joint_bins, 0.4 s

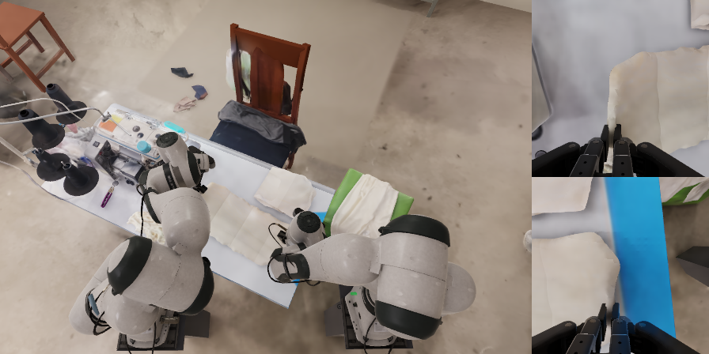R joints -23 -11 95 -167 59 169 49, 186 -115 59, 6 9 -99, -56 -82 -11, 9. L joints 62 -41 -85 -147 -59 124 58, 390 244 137, -3 -7 -100, -60 -80 7, 9. Camera -145 -40 1288, 46 1 -89, -1 -100 -2

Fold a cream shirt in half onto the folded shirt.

145 107 105 135 121 102 134 0 102 117 162 133 144 101 114 0
